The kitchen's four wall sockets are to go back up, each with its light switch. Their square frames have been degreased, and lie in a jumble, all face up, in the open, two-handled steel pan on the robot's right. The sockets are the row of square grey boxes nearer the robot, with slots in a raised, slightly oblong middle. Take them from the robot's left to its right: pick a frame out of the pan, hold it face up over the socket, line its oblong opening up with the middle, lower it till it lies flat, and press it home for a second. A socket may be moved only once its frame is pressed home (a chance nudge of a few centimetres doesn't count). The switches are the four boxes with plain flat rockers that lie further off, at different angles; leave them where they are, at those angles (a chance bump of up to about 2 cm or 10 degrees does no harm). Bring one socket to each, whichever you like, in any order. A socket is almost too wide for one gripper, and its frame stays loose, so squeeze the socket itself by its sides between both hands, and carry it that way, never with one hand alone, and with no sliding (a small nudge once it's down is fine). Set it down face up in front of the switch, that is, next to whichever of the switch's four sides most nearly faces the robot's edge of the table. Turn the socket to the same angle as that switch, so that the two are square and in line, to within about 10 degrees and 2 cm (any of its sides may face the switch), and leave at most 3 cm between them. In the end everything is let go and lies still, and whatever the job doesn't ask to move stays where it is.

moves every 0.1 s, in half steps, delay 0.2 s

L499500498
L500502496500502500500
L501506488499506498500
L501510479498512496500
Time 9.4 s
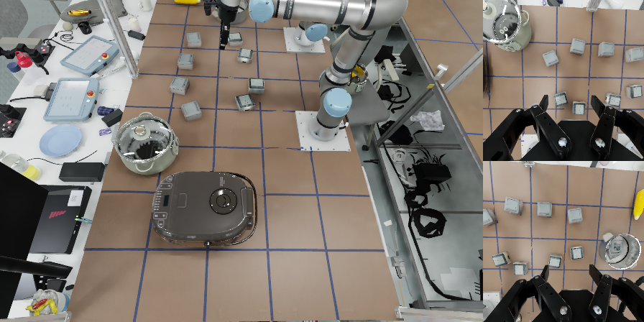C560 R489666595499600502497498600087 L491667491482598503500498600088

L501514470499516494500
L501516462499522494500
L501520453498526492500
L502524445500530491500
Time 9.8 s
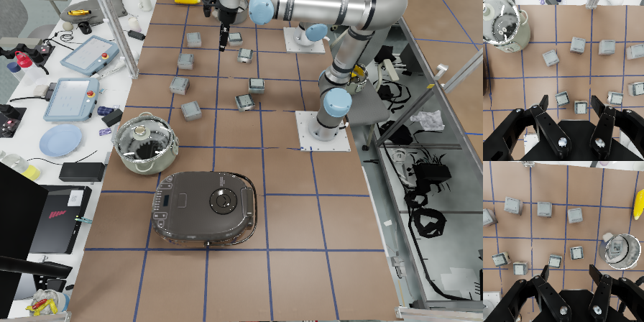C560 R489666595499600502497498600087 L491668489483599503505498600088

L505528437500534491500
L506530430502538490500
L508532425504542489500
L510534421504544489500
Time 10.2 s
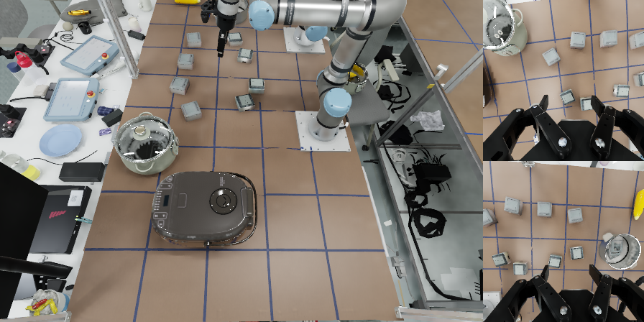C560 R489666595499600502497498600087 L491671483487599504517498599088

L513534418506548490500
L516536414506550490500
L519536412509552491500
L520536410512554492500
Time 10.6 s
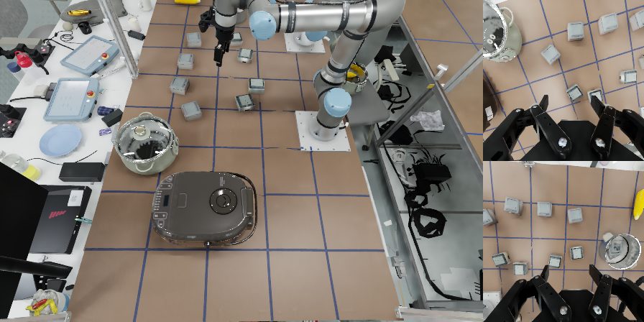C560 R489666595499600502497498600087 L492675473493599508534495594088

L523536411514556493500
L525536410516556497500
L527534411517556498500
L530534412520556499500
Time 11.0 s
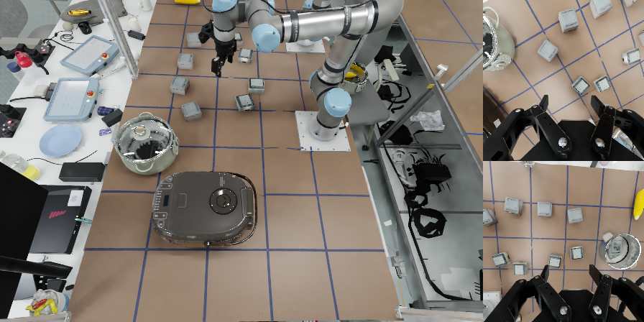C560 R489666595499600502497498600087 L494679463499599513554490584088

L534532414521556503500
L535530416522556505500
L536530420524556508500
L535528422523554511500
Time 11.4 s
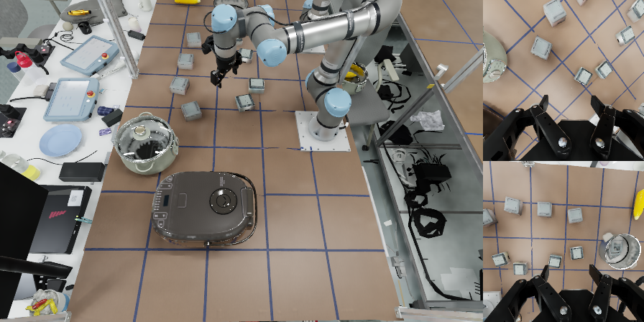C560 R489666595499600502497498600087 L498683452504598520572483568088

L534526425524552513500
L534524430523550515500
L535522431524548517500
L535520436522546518500
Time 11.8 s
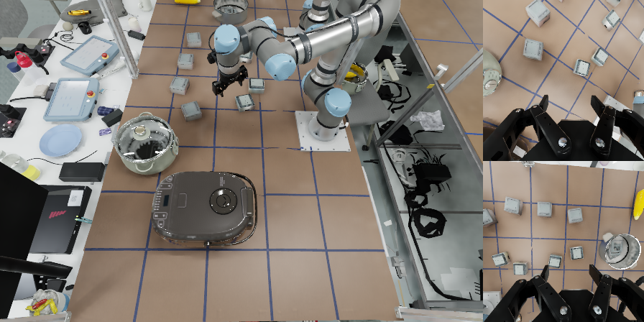C560 R489666595499600502497498600087 L502687443506596529586481548088

L533518441523542520500
L533516446521540521500
L531514449520538522500
L528512453520534522500
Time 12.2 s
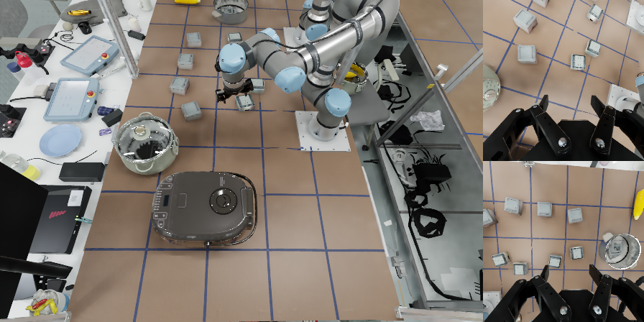C560 R489666595499600502497498600087 L506690435505593537595483528088

L526510458517532521500
L523508462514528520500
L522508467513524518500
L517506471511520517500
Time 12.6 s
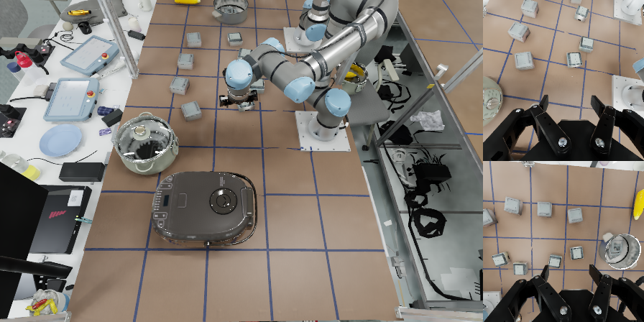C560 R489666595499600502497498600087 L510691429503590544599490513088

L515504477509516513500
L512504483508512512500
L509502487506510508500
L505500493503506505500
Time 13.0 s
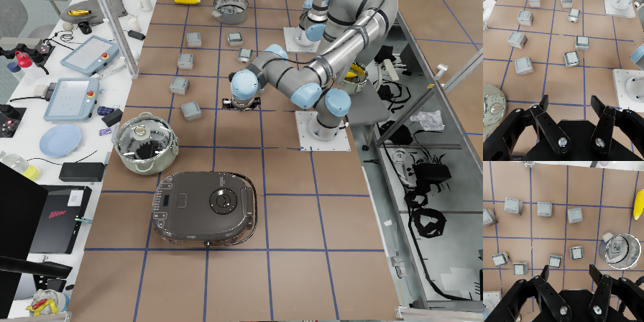C560 R489666595499600502497498600087 L512692425501588548600497503088

L505500496
hold
hold
hold
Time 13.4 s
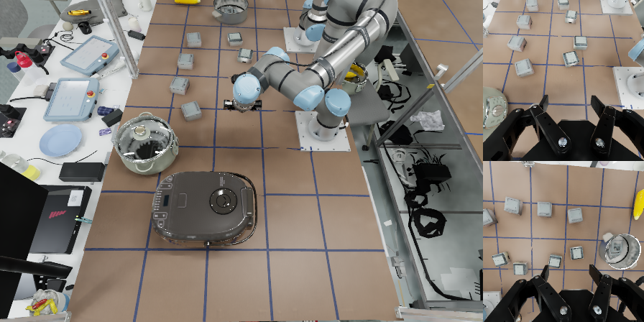C560 R489666595499600502497498600087 L513692424501587549600499500088

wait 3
R495510516
R483534560
R467572628
R460616705499502498500
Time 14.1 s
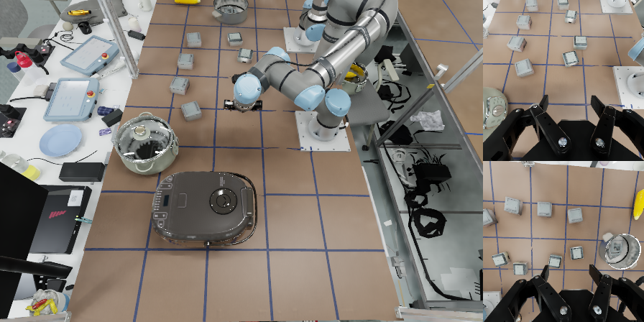C560 R489667595499600502497498600087 L513692424500587549600500500088

R468602683
R479632738
R491602681
R511632735499502498500
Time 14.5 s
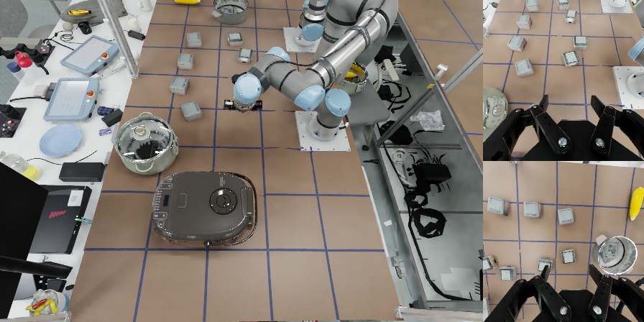C560 R485677614499600502497498600087 L513692424500587549600500500088

R514602683
R541630734497504499500
R537600680
R568626720
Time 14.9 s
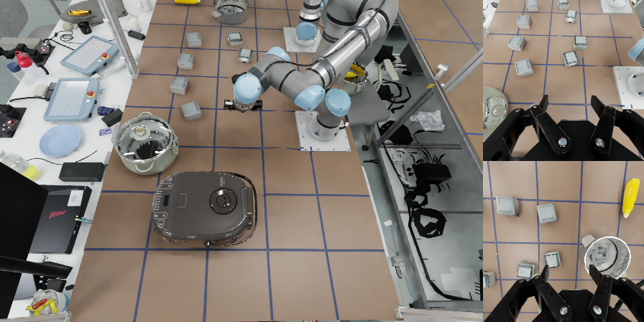C560 R484691639500600502498498600087 L513692424500587549600500500088

R557596666
R586614694
R606620697498502501500
R590596656
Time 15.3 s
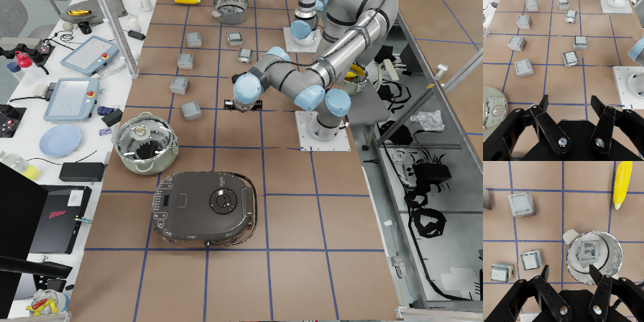C560 R490704663500600501499499600087 L513692424500587549600500500088

R595592643
R579570606
R558548572
R537530544
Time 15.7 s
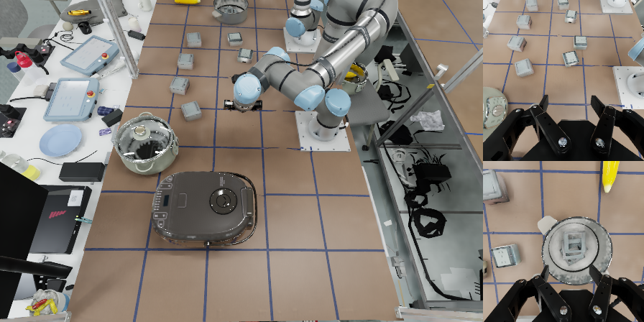C560 R501717683500600500500500600087 L513692424500587549600500500088

R520516523
R510510511
R504504505
hold
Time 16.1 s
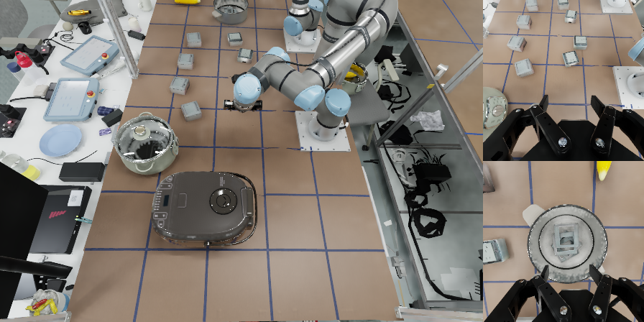C560 R507721690500600500500500600087 L513692424500587549600500500088

R496498497
R496498495
R496498495
R496498495
R496496497
hold
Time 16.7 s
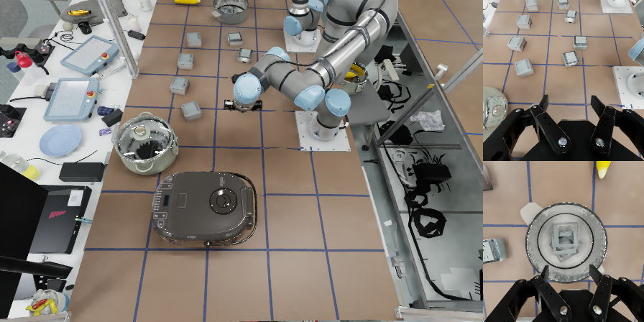C560 R508722691500600500500500600087 L513692424500587549600500500088

hold
hold
hold
hold
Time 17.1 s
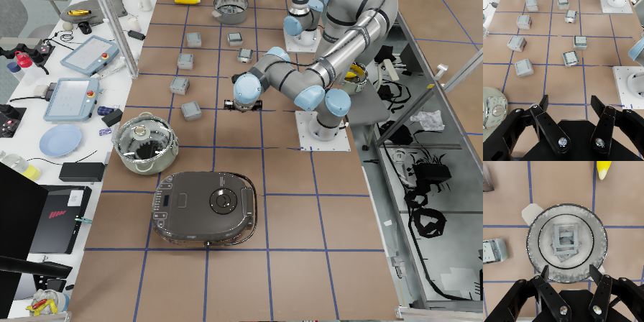C560 R507722691500600500500500600087 L513692424500587549600500500088

R471540487
R421612452500494500500
R397650430500490500500
R411634437499490498500
R439598450499492498500
R469558468
R485530483
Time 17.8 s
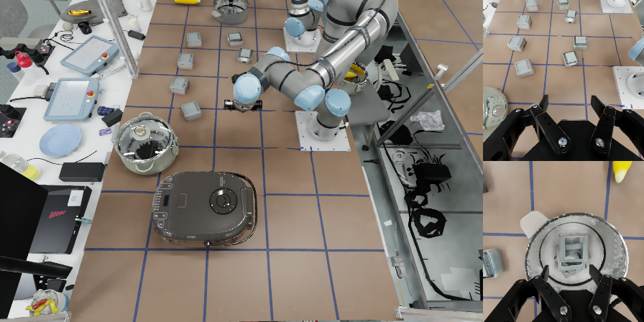C560 R497735685499600500497500600087 L513692424500587549600500500088

R494516492
R496508497
R499504498
hold
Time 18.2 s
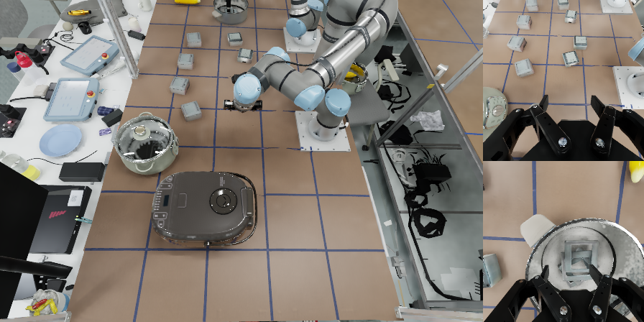C560 R494740682500600500495500600087 L513692424500587549600500500088

hold
hold
hold
R501504502500500500460
R501508502500500500460
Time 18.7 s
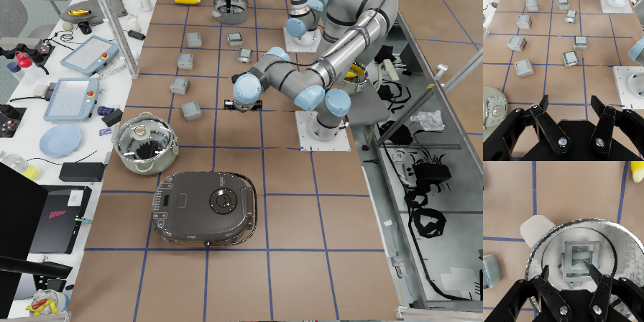C560 R494741682500600500495500600087 L513692424500587549600500500088

R501510502500500500460
R501512502
R500514500500500500460
R500514500500500500466
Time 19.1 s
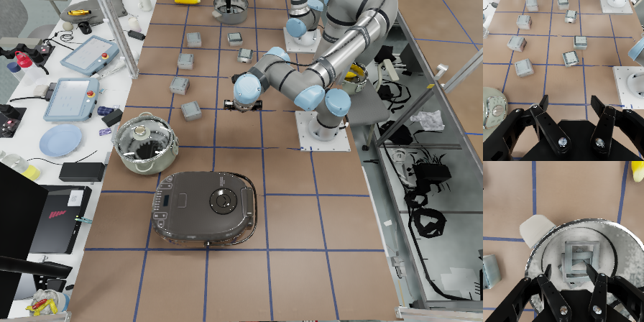C560 R494741682500600500495500600070 L513692424500587549600500500088

R500512500500500500480
R500512500500500500481
R500510500500500500486
R500510500
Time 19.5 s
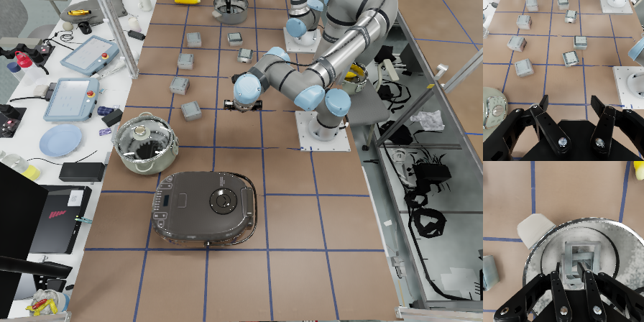C560 R494743682500600500495500600037 L513692424500587549600500500088

R500510500
R500510500
R500510500
R500510500
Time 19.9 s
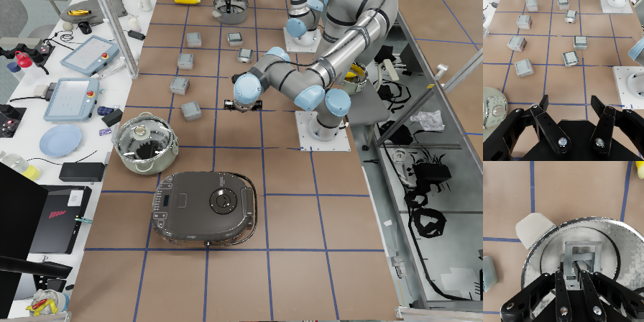C560 R494744682500600500495500600028 L513692424500587549600500500088

R500510500
R500510500
R500510500
R500508500
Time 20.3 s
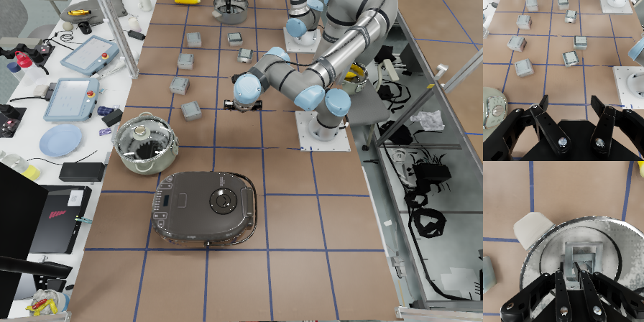C560 R494745682500600500495500600028 L513692424500587549600500500088

R500506500
R500504500
hold
hold
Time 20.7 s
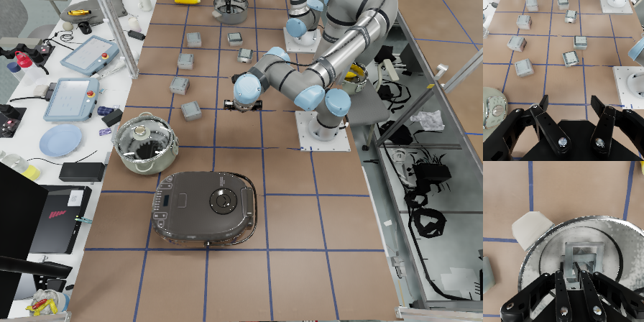C560 R494746682500600500495500600028 L513692424500587549600500500088

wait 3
R500500500500500500472
R498500501500500500472
R500500500500500500472
hold
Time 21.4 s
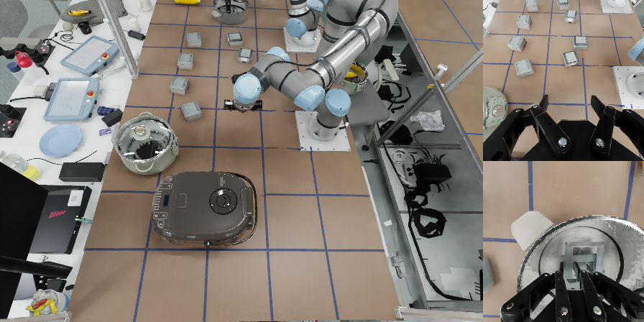C560 R494746682500600500495500600028 L513692424500587549600500500088

R500490500500500500482
R500480500500500500485
R500458500500498500485
R498438501501496502485
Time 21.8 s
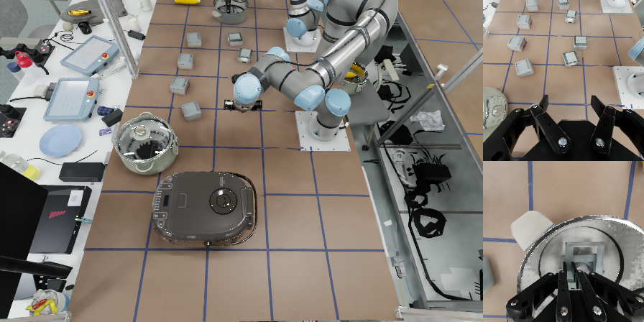C560 R494746682500600500495500600015 L513692424500587549600500500088

R499414494501488502490
R502398486501480502490
R504390467500472500490
R507388452500466500490
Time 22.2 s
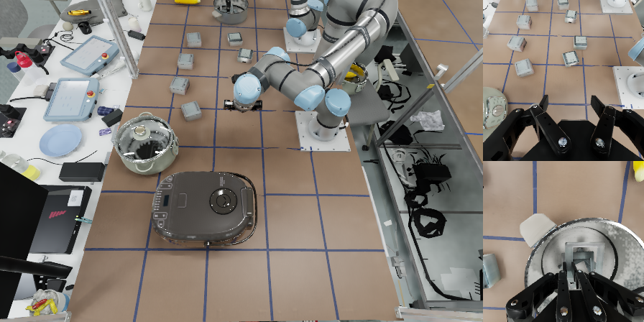C560 R494740681500600500493500600015 L513692424500587549600500500088

R509392433500464500490
R512398420500464500490
R510424435501472502490
R508448454501480502490
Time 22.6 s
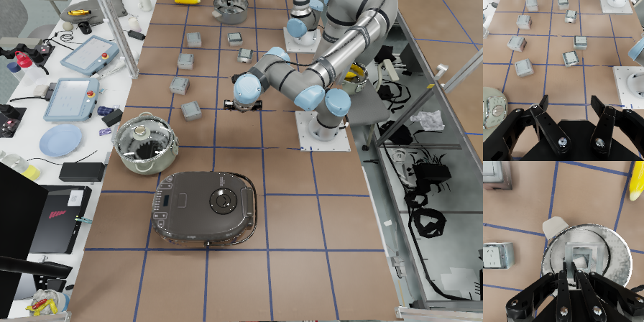C560 R495727676500600500481500598015 L513692424500587549600500500088

R505470473501488502490
R503484487500494500490
R503492492
R500496496
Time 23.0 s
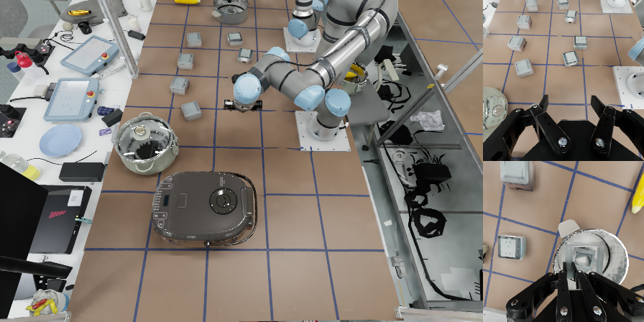C560 R496720670500600500472500596015 L513692424500587549600500500088

hold
hold
hold
hold
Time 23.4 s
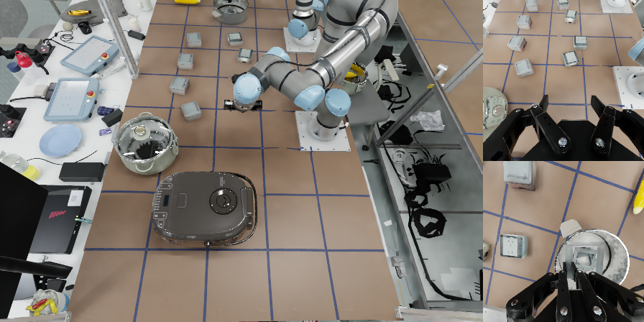C560 R497719669500600500471500596015 L513692424500587549600500500088

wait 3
R496502493500498500490
R483504470500492500490
R465506433500480500490
R443510388500468500490
R425514334500454500490
R413518282500440500490
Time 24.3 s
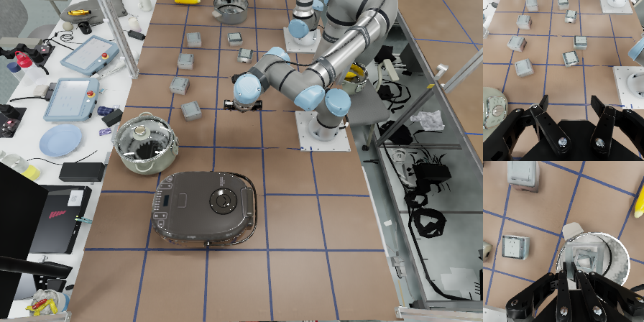C560 R494719666500600500468500595015 L513692424500587549600500500088

R411522229500428500490
R433518277500442500490
R443522240500434500490
R458526202500428500490
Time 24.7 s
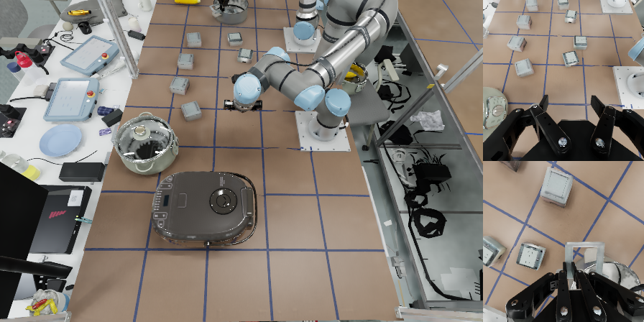C560 R484721643500600500447500585016 L513692424500587549600500500088

R474522257500440500490
R491524210500432500490
R500518284500448500490
R521524231500438500490
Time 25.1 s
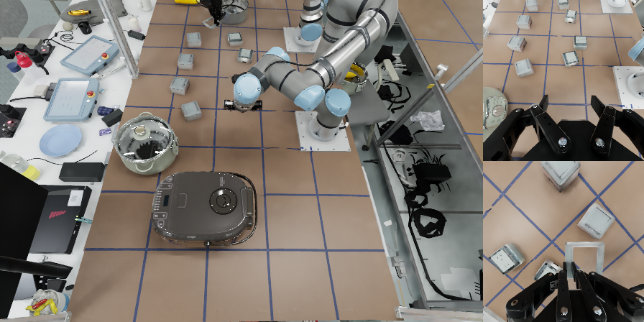C560 R478724611500600500426500567016 L513692424500587549600500500088

R522518295500452500490
R547524238500440500490
R542520299500454500490
R571524246502440499490
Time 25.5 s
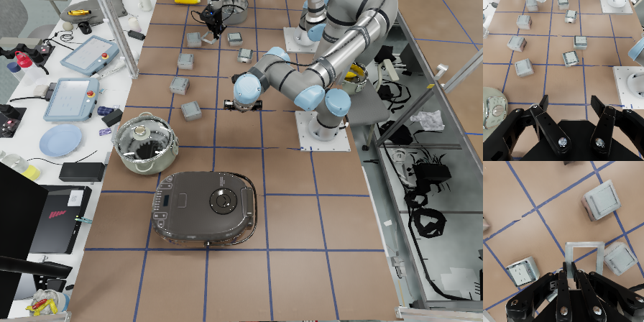C560 R479726582500600499412500548016 L513692424500587549600500500088

R560520305502454499490
R595524257502442499490
R578520314500456500490
R612524275500446500490
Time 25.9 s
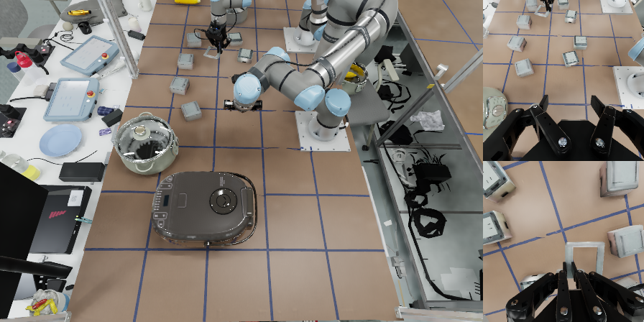C560 R486728554500600500404500528016 L513692424500587549600500500088

R644528253500438500490
R621524298500450500490
R644526289500446500490
R653526300500448500490
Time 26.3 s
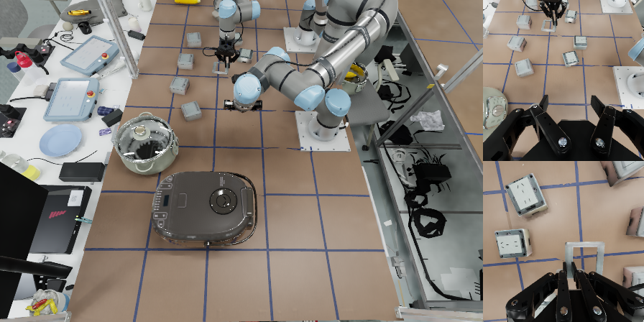C560 R498731528500600500400500506016 L513692424500587549600500500088

R660526310500448500490
R652524334500454500490
R622518376500464500490
R583512419500476500490
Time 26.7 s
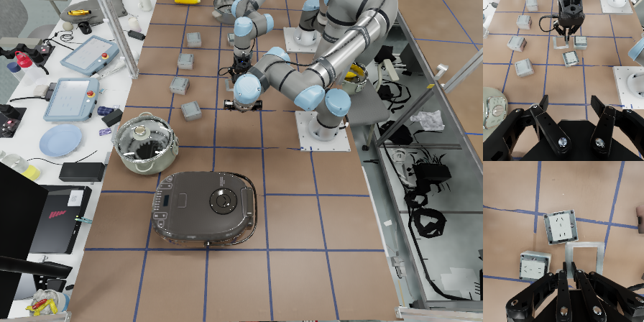C560 R516734503500600500401500484016 L513692424500587549600500500088

R549508454500486500490
R524506477500492500490
R513504489
R505502496
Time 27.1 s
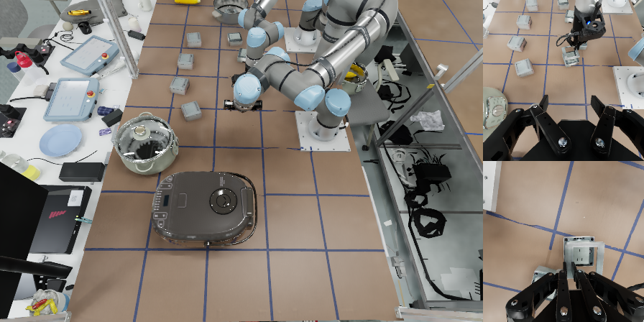C560 R527736491500600500404500473016 L513692424500587549600500500088

hold
R497500504
R495500504
R495500504
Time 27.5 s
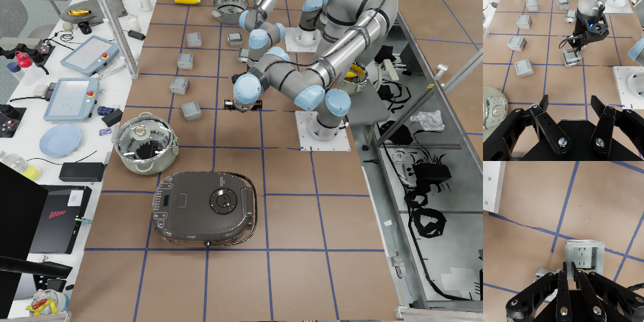C560 R529736490500600500404500471016 L513692424500587549600500500088

R495500504
R497500504
hold
hold
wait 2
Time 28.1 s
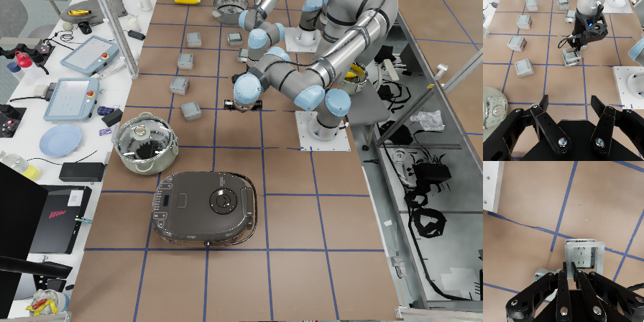C560 R528736490500600500404500471016 L513692424500587549600500500088

hold
R501504497
R501508497
R500512496
R502516495
R503520496
R501520497
R501518497
R502518499
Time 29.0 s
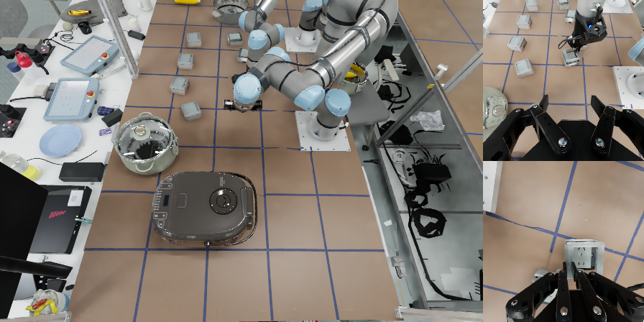C560 R528737490500600499404500472016 L513692424500587549600500500088

R502516499
R502516499502502499490
R502514499
R502512499
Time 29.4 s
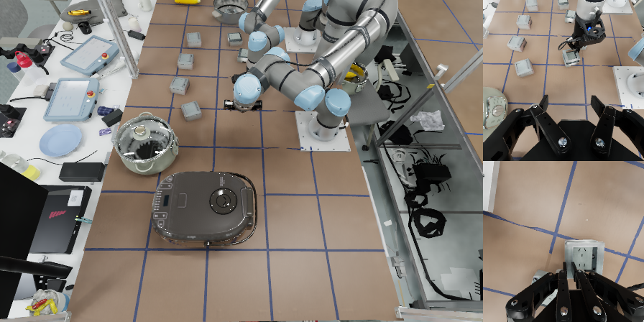C560 R528739490500600499404500472016 L513692424500587549600500500088

R502512499
R501512497
R499510498
R499510498
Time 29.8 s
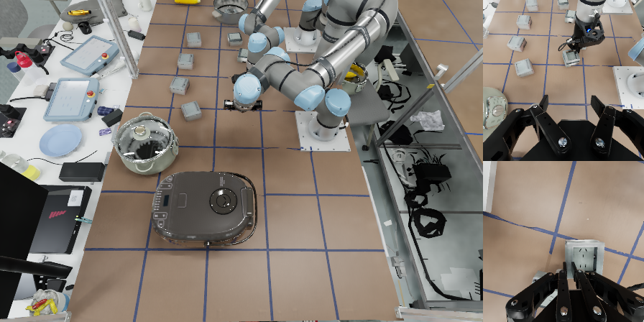C560 R529740490500600500404500472016 L513692424500587549600500500088

R500510500
R500510500
R500510500
R502510499
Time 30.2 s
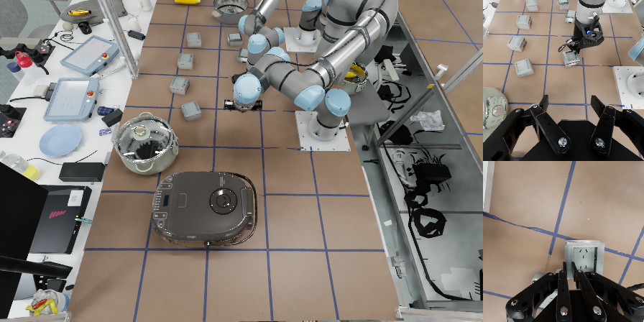C560 R528741490500600500404500473016 L513692424500587549600500500088

R500508500
R500506500
R502504499
R503504501
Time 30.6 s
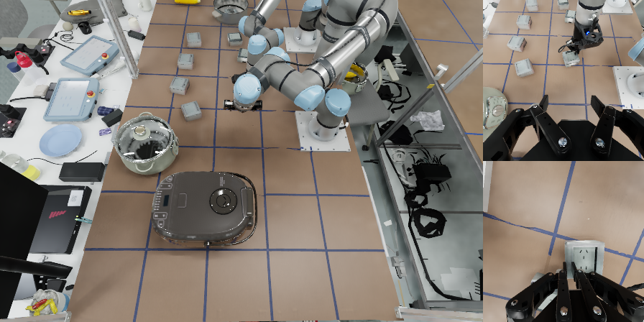C560 R528742490500600500404500473016 L513692424500587549600500500088

hold
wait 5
R497498499500500500540
R496498497498500501540
R490498494498500501540
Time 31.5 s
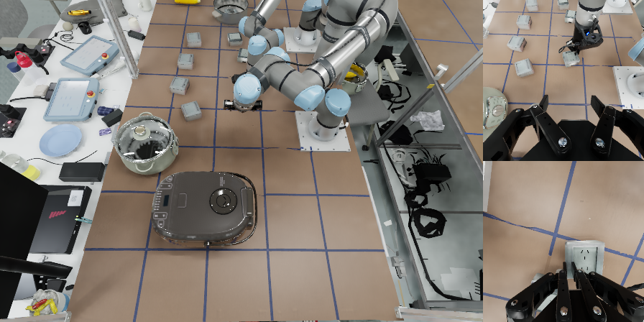C560 R529743490500600500404500472016 L513692424500587549600500500088

R484498490498500501540
R484498490500500500540
R479498488500500500524
R479500488500500500509
